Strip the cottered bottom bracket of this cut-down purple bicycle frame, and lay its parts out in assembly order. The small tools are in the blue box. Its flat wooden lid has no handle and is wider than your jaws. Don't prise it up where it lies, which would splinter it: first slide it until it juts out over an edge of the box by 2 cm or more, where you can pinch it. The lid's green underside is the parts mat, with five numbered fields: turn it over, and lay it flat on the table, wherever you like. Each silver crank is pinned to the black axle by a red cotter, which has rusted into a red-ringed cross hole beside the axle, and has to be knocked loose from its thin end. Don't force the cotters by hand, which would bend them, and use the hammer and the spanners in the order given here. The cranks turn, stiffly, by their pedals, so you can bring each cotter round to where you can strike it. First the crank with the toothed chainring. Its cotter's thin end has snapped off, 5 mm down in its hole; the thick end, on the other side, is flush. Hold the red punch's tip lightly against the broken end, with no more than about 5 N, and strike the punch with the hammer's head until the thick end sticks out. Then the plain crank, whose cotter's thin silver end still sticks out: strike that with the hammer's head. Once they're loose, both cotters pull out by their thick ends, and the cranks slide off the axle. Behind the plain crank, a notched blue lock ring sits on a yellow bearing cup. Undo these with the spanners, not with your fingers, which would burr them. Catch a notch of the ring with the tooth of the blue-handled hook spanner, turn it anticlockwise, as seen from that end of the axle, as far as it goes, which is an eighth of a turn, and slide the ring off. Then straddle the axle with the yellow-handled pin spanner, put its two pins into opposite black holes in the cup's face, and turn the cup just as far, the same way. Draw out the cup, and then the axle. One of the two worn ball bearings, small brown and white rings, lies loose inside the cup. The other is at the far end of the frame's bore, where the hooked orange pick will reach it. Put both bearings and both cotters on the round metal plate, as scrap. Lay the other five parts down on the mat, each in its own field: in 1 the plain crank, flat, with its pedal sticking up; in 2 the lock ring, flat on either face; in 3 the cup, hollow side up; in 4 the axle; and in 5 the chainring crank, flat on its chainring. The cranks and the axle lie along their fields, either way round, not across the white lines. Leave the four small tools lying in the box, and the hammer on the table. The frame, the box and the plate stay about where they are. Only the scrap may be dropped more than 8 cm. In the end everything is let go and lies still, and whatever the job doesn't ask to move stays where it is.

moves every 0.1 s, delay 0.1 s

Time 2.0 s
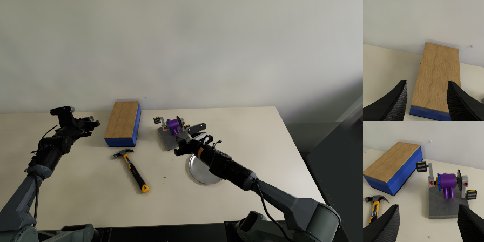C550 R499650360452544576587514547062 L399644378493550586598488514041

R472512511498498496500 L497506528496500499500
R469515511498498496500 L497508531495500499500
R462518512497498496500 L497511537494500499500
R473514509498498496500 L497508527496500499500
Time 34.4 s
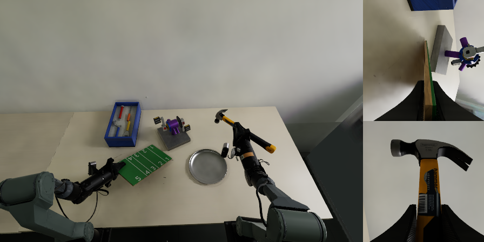C550 R557653376488500599501400500026 L430697352551544574527410535006

hold
hold
L498513499496500502540
L495526497493500505540
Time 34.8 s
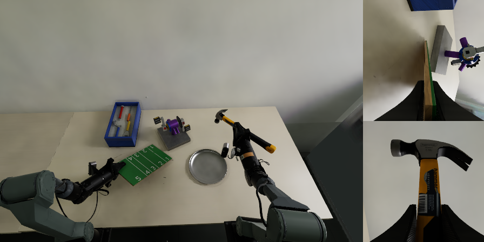C550 R557653376488500599501400500026 L430698352551545574527411536016

L494534495491500508540
L494537494490501510520
L494535493491501509506
L495532492491501508500
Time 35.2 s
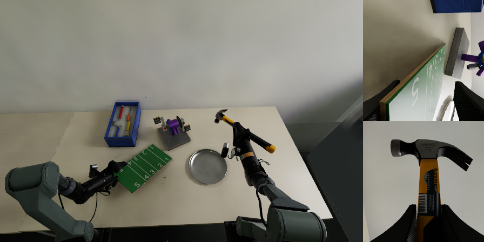C550 R557653376488500599501400500026 L428708350547555569532416545055

L492522490495502506500
L490513486497502504500
L488508483498502503500
L490505481499502502500
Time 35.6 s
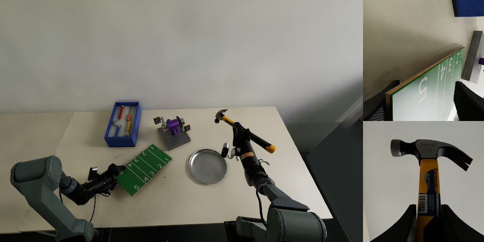C550 R557653376488500599501400500026 L424713347543560568535420548055

L496503486499503501500
L497502487499503500500
L497502487
L496502487
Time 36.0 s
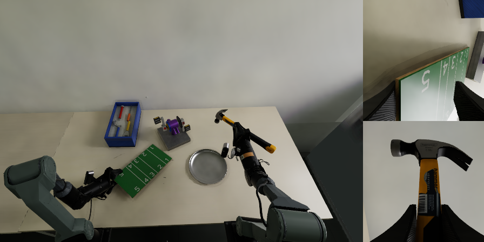C550 R557653376488500599501400500026 L422714344543560567535420549056

L499502490500503501500
L500502491500503501500
L500502491500503501500
L499502490
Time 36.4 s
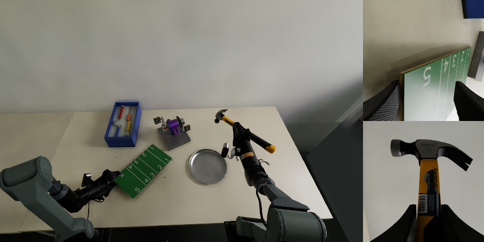C550 R557653376488500599501400500026 L420714341543560567536420549056

L499502489
L500502490499503500500
L502502492499503500500
L503503494499503500500
